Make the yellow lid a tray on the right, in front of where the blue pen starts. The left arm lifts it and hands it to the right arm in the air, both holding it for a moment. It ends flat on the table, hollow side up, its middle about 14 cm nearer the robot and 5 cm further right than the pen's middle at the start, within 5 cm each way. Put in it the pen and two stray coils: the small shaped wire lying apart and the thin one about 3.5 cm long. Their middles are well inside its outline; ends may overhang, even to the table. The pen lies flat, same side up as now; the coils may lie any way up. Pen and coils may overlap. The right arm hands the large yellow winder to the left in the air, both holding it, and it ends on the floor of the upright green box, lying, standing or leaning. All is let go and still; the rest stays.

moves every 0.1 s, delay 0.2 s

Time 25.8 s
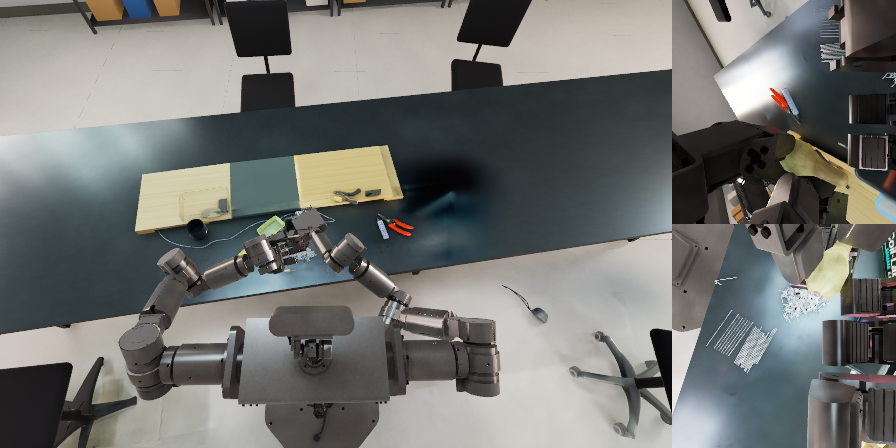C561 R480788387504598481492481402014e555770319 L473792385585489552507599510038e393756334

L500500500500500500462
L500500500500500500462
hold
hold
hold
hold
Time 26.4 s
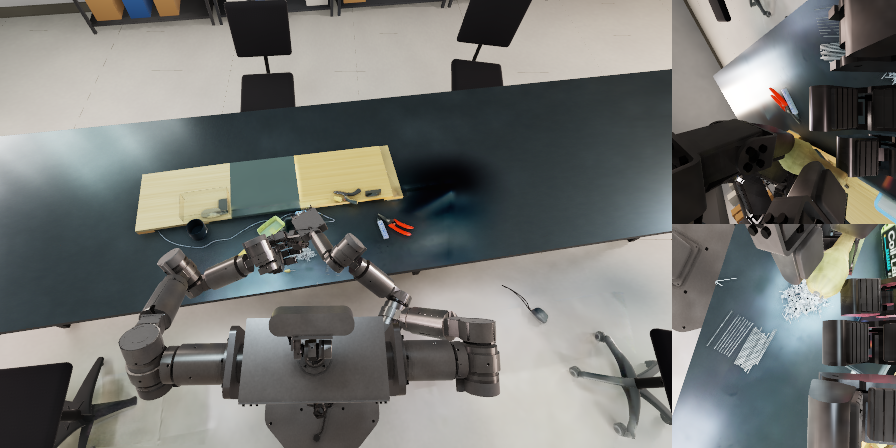C561 R479788386504598481492481402014e555770319 L473792385585489552507599510000e393756334

hold
hold
hold
R500500500500500500537
R500500500500500500537
R500500501500500500515
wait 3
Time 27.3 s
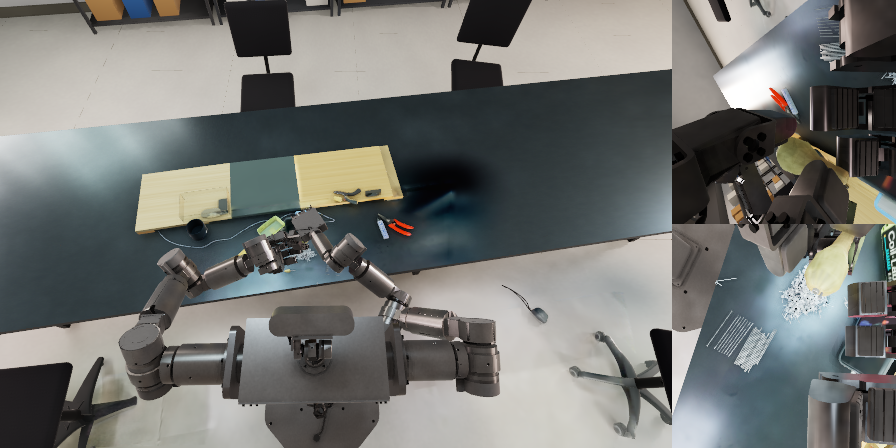C561 R479788386504598481492481402042e555769319 L473792385585489552507599510000e393756334

R507487502
R515474504
R517469505
R517470504e510488518
R509483502e508491513
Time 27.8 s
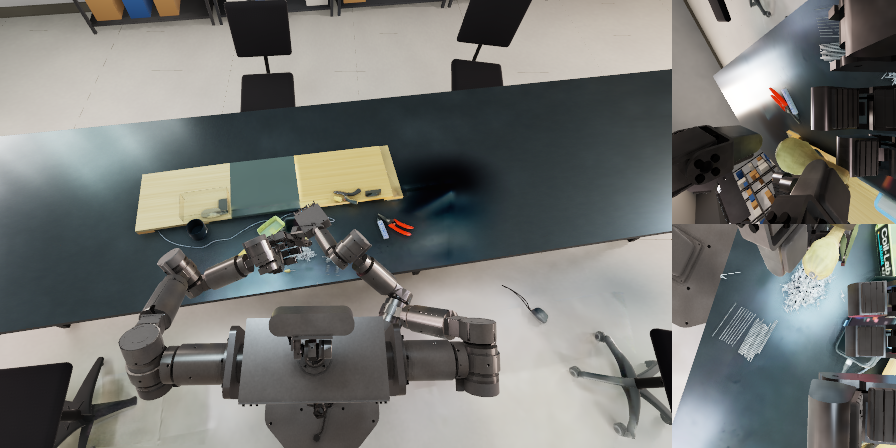C561 R483781388504598481492482402042e556768321 L473792385585489552507599510000e393756334

R502496501
hold
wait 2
L499500503501500500500e499500500
L497500511505502502500e497501500
L494499521510504504500e493501499
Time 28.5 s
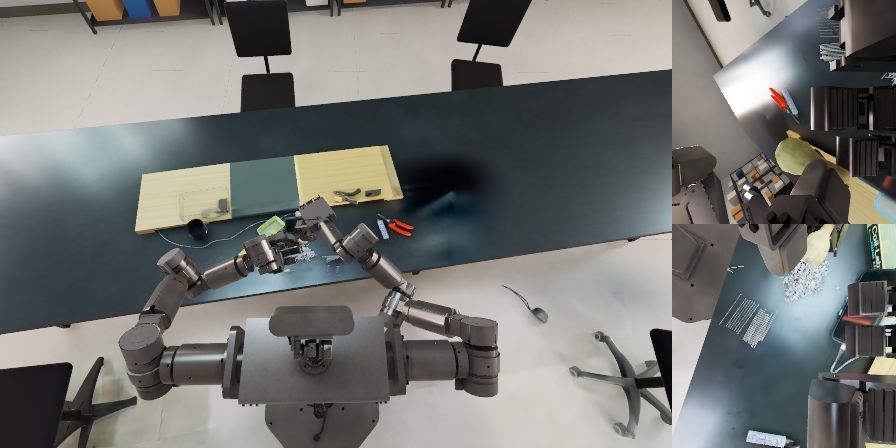C561 R487775389504598482492482402042e558765325 L473792385585489552507599510000e393756334

L491497530514506506500e490501499
L488496537517508509500e487501499
L484495541521510513500e484501498
L482494541523512517500e482501498
L480495539524514522500e481500497
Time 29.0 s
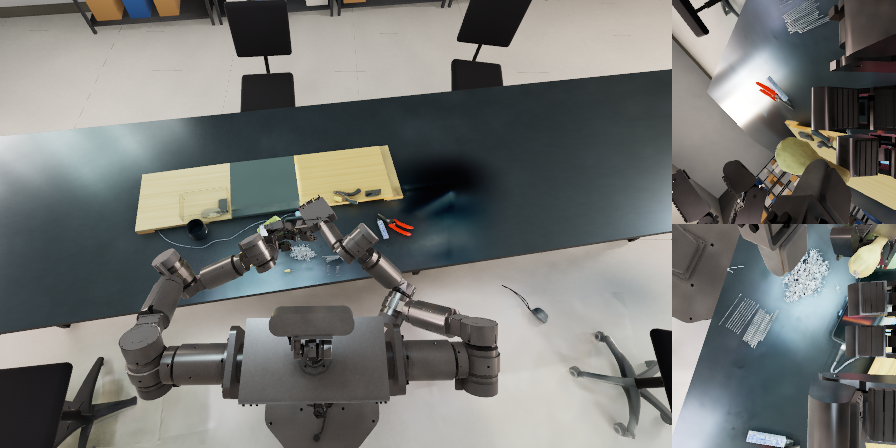C561 R487775389504598481492482402042e558765325 L468790400591489539497594533000e388756333

L479496534525516526500e479500496
L477500530525518530500e477500495
L476505524523518534500e478499495
L476510518521518536500e479498495
L477514513518517535500e481498494
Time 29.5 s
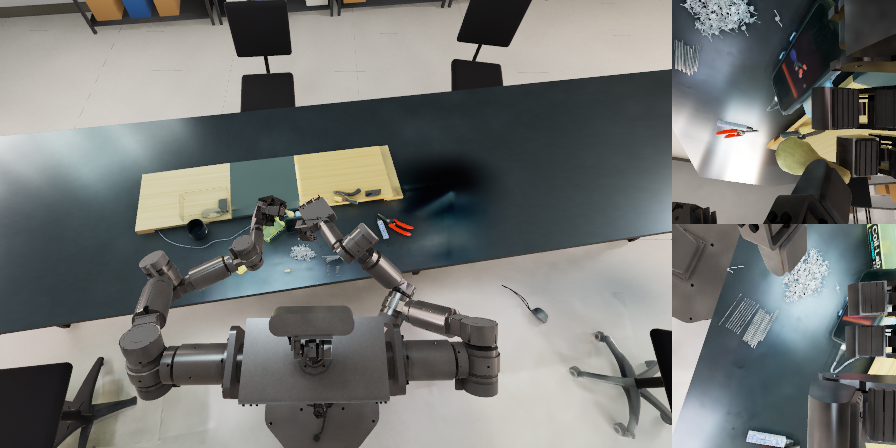C561 R487775389504598481492482402042e558765325 L457789418596525512474562574000e377756331

L476518509516516536500e482499494
L477520505513515534500e484498494
L478520503511513530500e486498495
L480518502509510525500e488498496
L484515501506508519500e491499497
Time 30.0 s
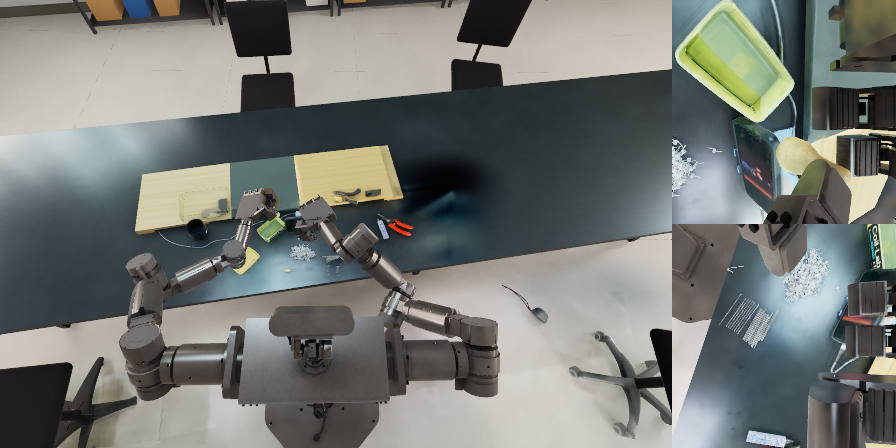C561 R487775389504598481492482402042e558765325 L445797424562578502474518595000e368756328

L491508500503505511500e495499498
L496503499501501504500e498500499
hold
hold
hold
